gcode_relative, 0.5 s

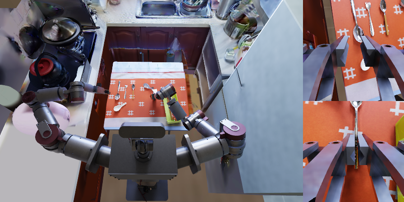R 514 -58 18, 50 9 -86, 17 -99 0, 4. L 460 301 154, 40 -23 -89, -17 -97 17, 21. Camera -200 -30 1222, 49 0 -87, 1 -100 1

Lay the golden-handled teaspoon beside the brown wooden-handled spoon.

T1 G91 G1 X2.2 Y-17.0 Z35.3 A-0.1 B-0.1 C0.1 S0.0
T2 G91 G1 X0.0 Y0.0 Z0.0 A0.0 B0.0 C0.0 S21.9
